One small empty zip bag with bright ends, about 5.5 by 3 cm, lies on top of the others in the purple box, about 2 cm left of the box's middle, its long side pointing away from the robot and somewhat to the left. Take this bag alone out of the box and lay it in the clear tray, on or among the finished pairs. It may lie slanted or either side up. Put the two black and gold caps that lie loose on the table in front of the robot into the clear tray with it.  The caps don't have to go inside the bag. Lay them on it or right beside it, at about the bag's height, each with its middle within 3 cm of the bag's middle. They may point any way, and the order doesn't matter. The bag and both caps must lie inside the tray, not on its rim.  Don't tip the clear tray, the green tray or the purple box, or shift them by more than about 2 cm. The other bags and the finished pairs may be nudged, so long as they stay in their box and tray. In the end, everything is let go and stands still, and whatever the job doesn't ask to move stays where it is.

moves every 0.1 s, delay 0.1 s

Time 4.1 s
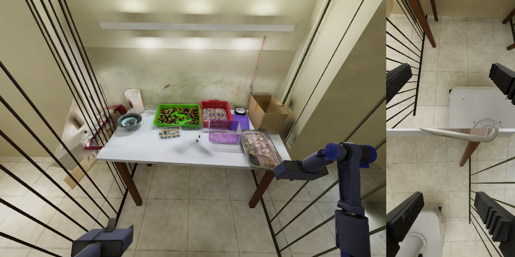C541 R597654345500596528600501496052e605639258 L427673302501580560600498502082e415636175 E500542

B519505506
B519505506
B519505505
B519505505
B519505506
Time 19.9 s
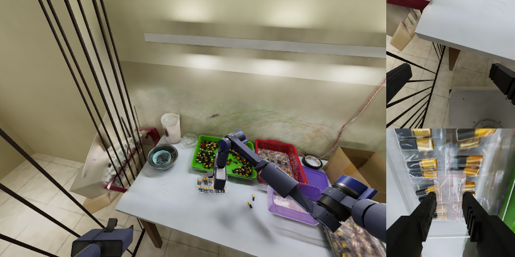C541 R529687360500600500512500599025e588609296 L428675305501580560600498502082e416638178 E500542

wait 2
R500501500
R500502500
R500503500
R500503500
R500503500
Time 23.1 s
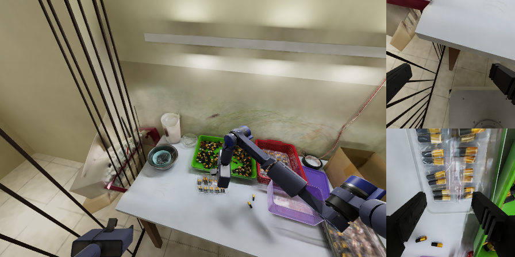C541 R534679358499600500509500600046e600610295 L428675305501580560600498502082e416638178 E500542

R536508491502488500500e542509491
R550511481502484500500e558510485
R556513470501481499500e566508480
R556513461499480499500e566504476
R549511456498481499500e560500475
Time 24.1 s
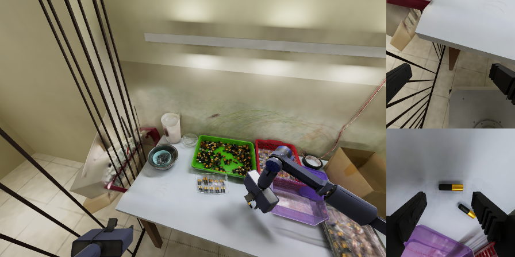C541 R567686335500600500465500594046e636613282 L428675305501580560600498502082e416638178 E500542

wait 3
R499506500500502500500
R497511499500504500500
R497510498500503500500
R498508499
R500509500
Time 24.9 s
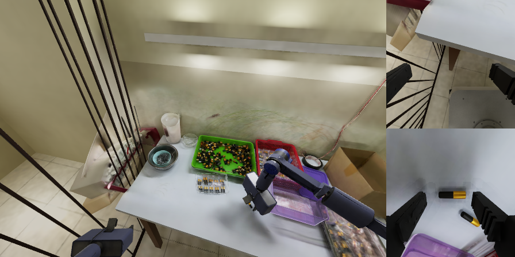C541 R566690335500600500468500595046e635614281 L428675305501580560600498502082e416638178 E500542

R500507500
R500505499
R500502500500500501460
R500501500500500501460
R500500500500500500467
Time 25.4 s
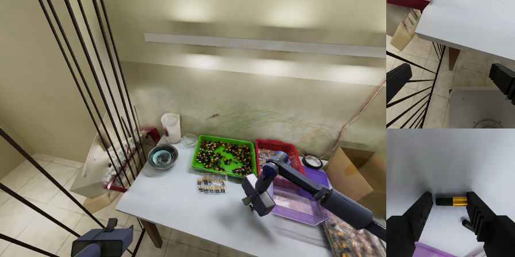C541 R566692334500600500468500595029e635615281 L428675305501580560600498502082e416638178 E500542

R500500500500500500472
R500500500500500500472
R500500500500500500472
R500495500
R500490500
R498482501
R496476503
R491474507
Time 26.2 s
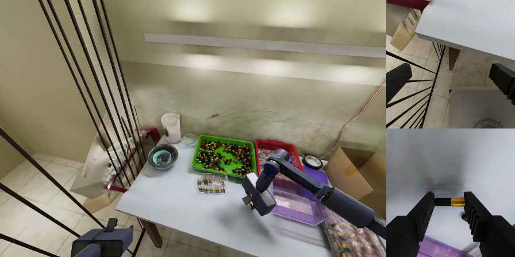C541 R565685335500600499468500595029e634613283 L428675305501580560600498502082e416638178 E500542

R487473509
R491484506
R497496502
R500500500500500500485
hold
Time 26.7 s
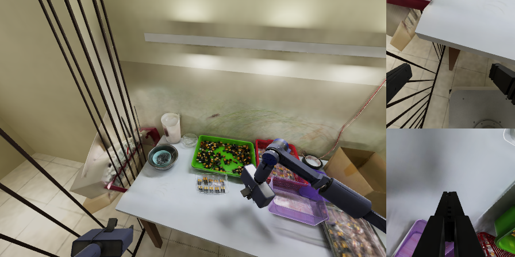C541 R562679337500600500468500595000e633611286 L428675305501580560600498502082e416638178 E500542

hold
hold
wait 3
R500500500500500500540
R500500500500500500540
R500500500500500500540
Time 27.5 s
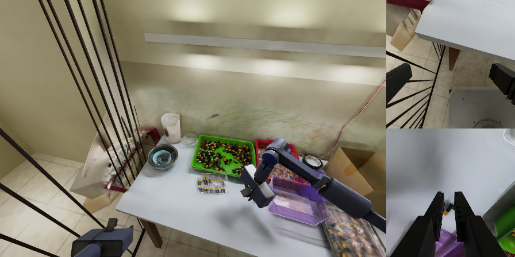C541 R562679337500600500468500595035e633611286 L428675305501580560600498502082e416638178 E500542

R500500500500500500523
R500500500500500500507
hold
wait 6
R504502501500505500500e502502498
R514508503500516500500e506506492
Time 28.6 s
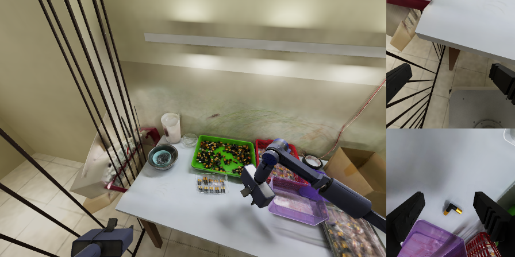C541 R562679337499600500471500596050e634612285 L428675305501580560600498502082e416638178 E500542

R525514505500527500500e509511485
R534518505499533500500e512513481
R533517503499531500500e512511482
R523512502500520500500e508507487
R510505501500508500500e504503494
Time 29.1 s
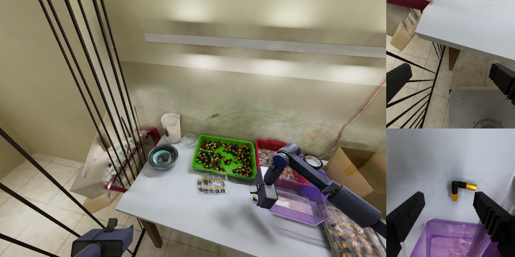C541 R577686339500600499521501598050e637616279 L428675305501580560600498502082e416638178 E500542

R502501500
hold
hold
hold
R500501500500499500470
R500503500500499500470
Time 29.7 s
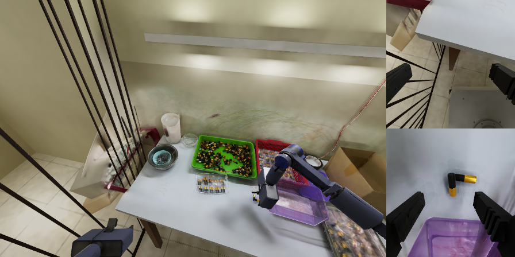C541 R577686339500600499521501598039e638616278 L428675305501580560600498502082e416638178 E500542

R500503500500500500482
R501503500500500500495
R501503500
R500503500
R500503501
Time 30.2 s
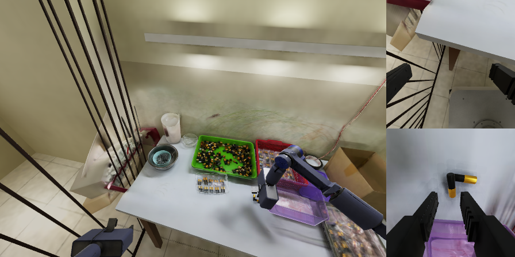C541 R577688340500600500522501598022e638617277 L428675305501580560600498502082e416638178 E500542

R500503501
R501504500
R500504500
R500503500500499500500
R500503500
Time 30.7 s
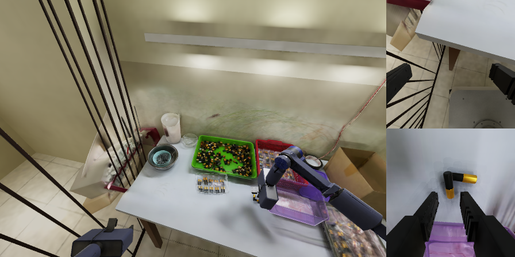C541 R578689340500600500521500598022e638617277 L428675305501580560600498502082e416638178 E500542

R501503500
R501503500
R500503501
R500504501500499499500
R500503500
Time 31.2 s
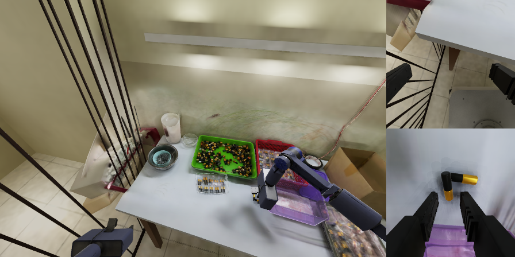C541 R578691340500600500521500598022e637617277 L428675305501580560600498502082e416638178 E500542

R500502500
R500503500
R500503500
R500503500
R500503500
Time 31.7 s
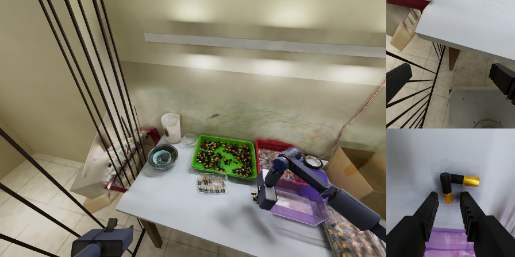C541 R578692341500600500521500598022e637618277 L428675305501580560600498502082e416638178 E500542

R500503499
R500503499
R500504500
R500504500
R500500500
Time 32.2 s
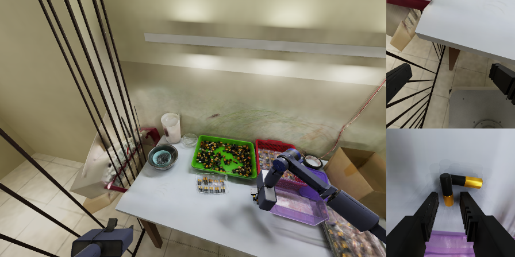C541 R578693340500600500521500598021e637618277 L428675306501580560600498502082e416638178 E500542

R500500500
R500500500
R500499499
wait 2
R500500500
R500500500500500500479
R500500500500500500479
R500500500500500500491
R500500500500500500494
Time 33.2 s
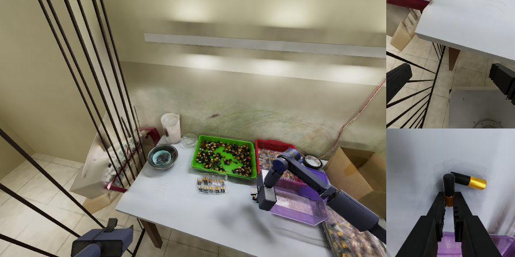C541 R577693341500600500520500598008e637618277 L428675305501580560600498502082e416638178 E500542

R500500500500500500494
R500500500500500500494
R500495500
R500490500
R498482501
R496476502
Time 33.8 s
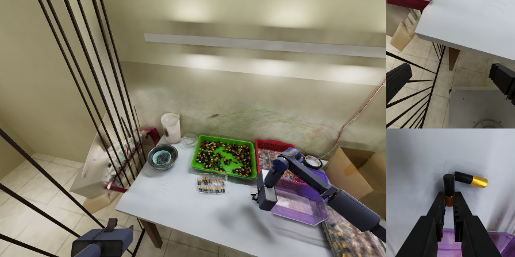C541 R577688340500600499520501598008e636617278 L428675305501580560600498502082e416638178 E500542

R490474504
R486473507
R490484505
R497495502
hold
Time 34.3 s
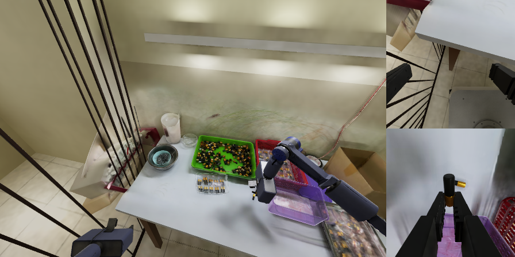C541 R573679342500600500520500598008e633615282 L428675305501580560600498502082e416638178 E500542

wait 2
R494501506e493502503
R480504520501500501494e475505510
R461506535503500502494e453507517
R444507541503499502494e434506521
R433508536501497501494e422502521
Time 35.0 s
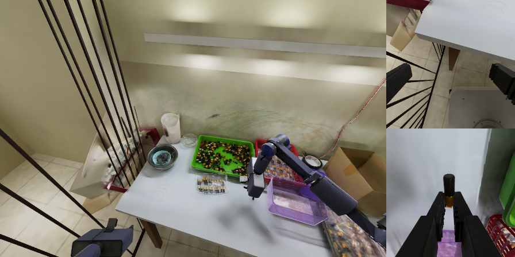C541 R556683356499600502519498598008e614616287 L428675305501580560600498502082e416638178 E500542

R428508524499496500494e418496517
R430507511498495500494e425492511
R441505501498494499494e440490506
R462502498498495499494e462492503
R484500499e484497501
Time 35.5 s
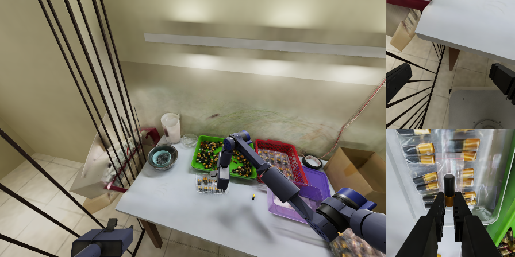C541 R528685359500600499511501599008e586614292 L428675305501580560600498502082e416638178 E500542

R497500500
hold
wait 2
R501505502
R503509503
R502509502
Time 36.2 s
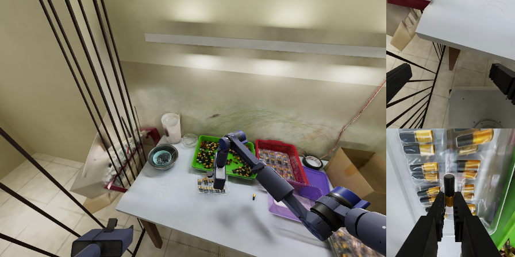C541 R529688360500600499511501599008e583613293 L428675305501580560600498502082e416638178 E500542

R500508500
R500506500
R500504500
R500501500500500500514
R500500500500500500508
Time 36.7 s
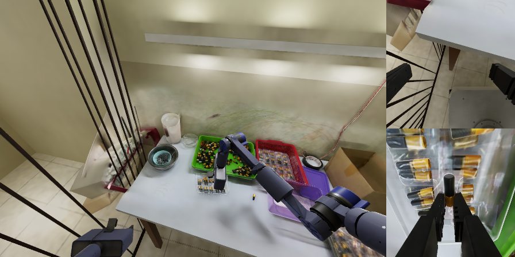C541 R529689361500600499511501599012e583613293 L428675305501580560600498502082e416638178 E500542

hold
hold
hold
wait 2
R500495500
R500491500
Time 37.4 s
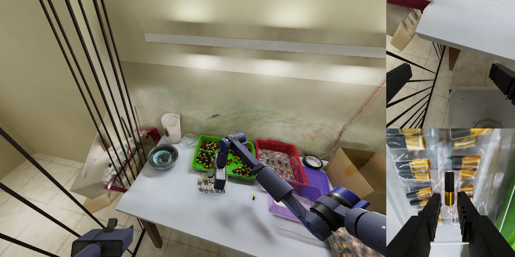C541 R529688361500600499511501599016e584613293 L428675305501580560600498502082e416638178 E500542

R507479497500500500530
R514468494500500500530
R511480497501500500519
R504496500
hold
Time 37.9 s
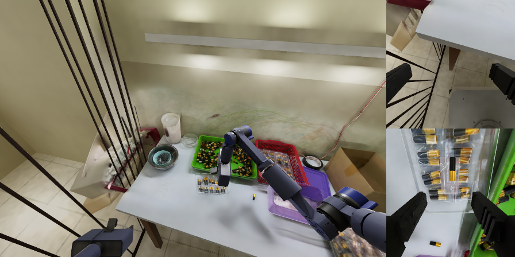C541 R532679360500600500511500599046e589614293 L428675305501580560600498502082e416638178 E500542

hold
hold
R509502499500503501500e509504498
R534509495500508501500e532512492
R564515487500512501500e558520482
R582517476500514500500e575522472
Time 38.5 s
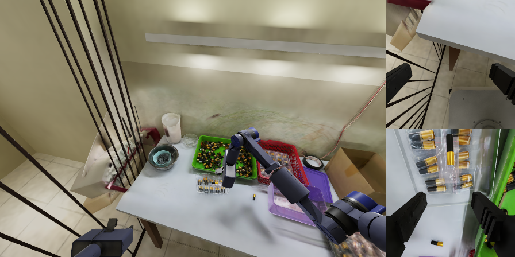C541 R545682358498600501521500598046e600618288 L428675305501580560600498502082e416638178 E500542

R583515466499513499500e577516466
R569510465499510499500e566508468
R544506474499506499500e543503478
R518503488e517500491
R504501498
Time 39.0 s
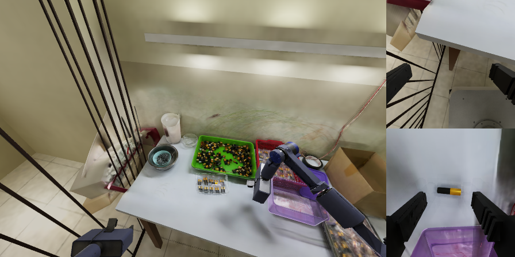C541 R575687345500600500536500593046e627623277 L428675306501580560600498502082e416638178 E500542

hold
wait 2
R499502500500502500500
R499504500500504500500
R498505500500504500500
R499505500500503500500
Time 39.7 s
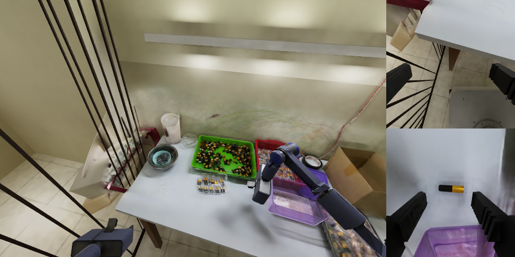C541 R574688344500600500540500592046e627624276 L428675305501580560600498502082e416638178 E500542

R499505500500503500500
R499504500500503500500
R499503500500503500500
R499503500
R499504500
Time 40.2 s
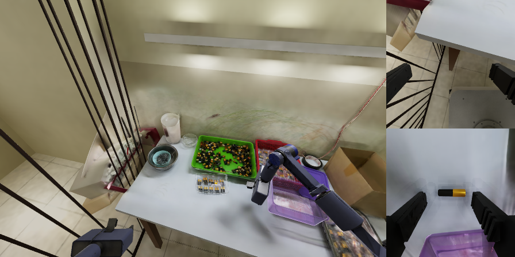C541 R573690345500600500544500590046e626625276 L428675305501580560600498502082e416638178 E500542

R499503500
R500503500
R500503500
R500504500
R500503500
